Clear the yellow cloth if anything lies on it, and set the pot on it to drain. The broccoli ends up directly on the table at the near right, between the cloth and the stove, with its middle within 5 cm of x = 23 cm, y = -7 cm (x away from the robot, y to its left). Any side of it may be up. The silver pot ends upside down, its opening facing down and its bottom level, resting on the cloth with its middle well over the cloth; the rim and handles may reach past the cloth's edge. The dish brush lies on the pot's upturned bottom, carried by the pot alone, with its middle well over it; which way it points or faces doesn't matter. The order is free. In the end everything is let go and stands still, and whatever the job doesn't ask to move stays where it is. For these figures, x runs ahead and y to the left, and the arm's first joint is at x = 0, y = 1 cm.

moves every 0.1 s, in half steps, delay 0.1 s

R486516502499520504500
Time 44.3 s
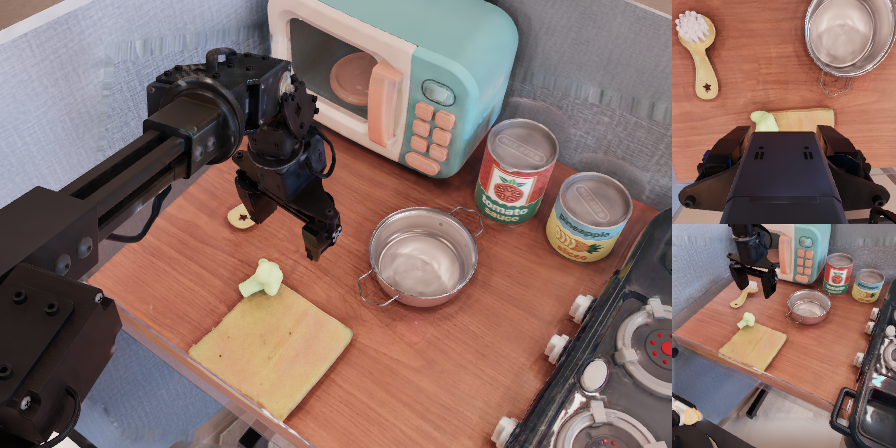C555 R495628339507600504424502564052

R475528506498540511500
R469538507498546511500
R468544505496550511500
R476540504495538509500
R484536503497526505500
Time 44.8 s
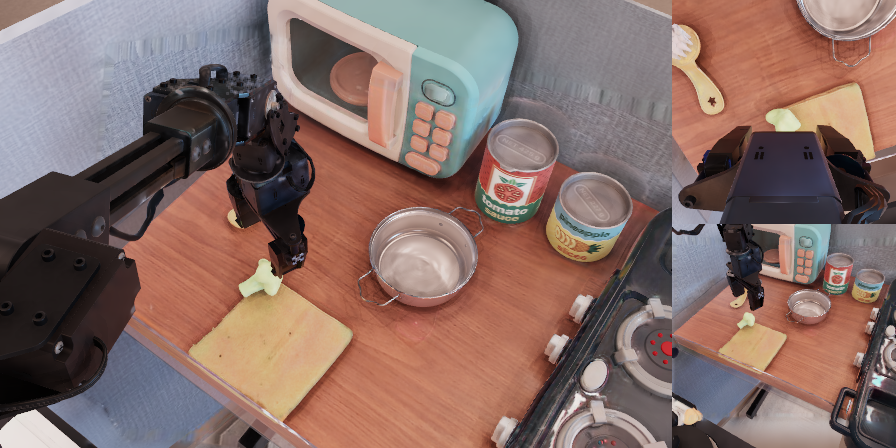C555 R489636340501600501449500586052

R492520501500516502500
R498506500
hold
hold
hold
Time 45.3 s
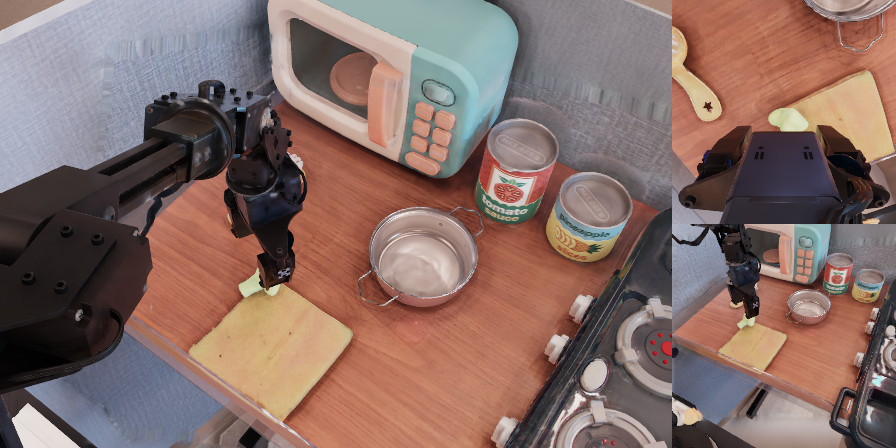C555 R488640340500600500456500590052

hold
hold
hold
R506516497
R511534494500504500500
